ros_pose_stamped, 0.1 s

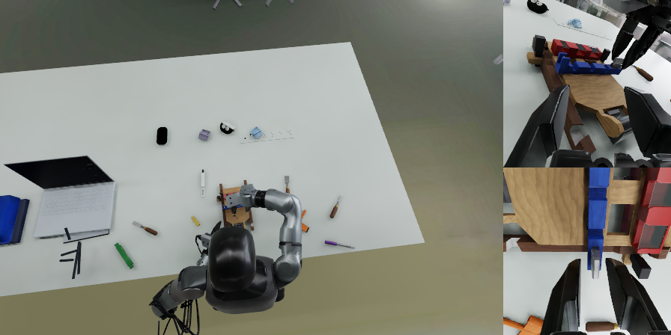R 276 -40 61, 2 0 -100, 100 9 2, 21. L 188 64 65, 88 -47 -7, -42 -83 36, 48. Camera 24 -35 1083, 38 -3 -93, -7 -100 0
right_pose: {position: {x: 0.2761, y: -0.0398, z: 0.0608}, orientation: {x: 0.676, y: 0.737, z: 0.007, w: 0.004}}
right_gripper: {position: 0.0207}
left_pose: {position: {x: 0.1878, y: 0.0638, z: 0.0650}, orientation: {x: 0.731, y: -0.046, z: 0.618, w: 0.286}}
left_gripper: {position: 0.0484}

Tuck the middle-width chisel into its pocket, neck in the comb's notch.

right_pose: {position: {x: 0.2778, y: -0.0376, z: 0.0632}, orientation: {x: 0.675, y: 0.737, z: 0.009, w: 0.006}}
right_gripper: {position: 0.0220}
left_pose: {position: {x: 0.1880, y: 0.0638, z: 0.0648}, orientation: {x: 0.731, y: -0.046, z: 0.618, w: 0.286}}
left_gripper: {position: 0.0497}
